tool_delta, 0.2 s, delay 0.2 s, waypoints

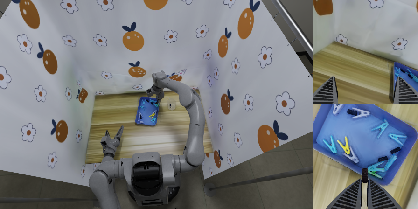R -1 1274 733, 0 100 0, -36 0 93, 11. L -333 1232 468, -4 40 91, 94 -31 18, 119. Camera 1385, -1 88 48, 100 1 0

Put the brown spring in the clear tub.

R448486484499500493496
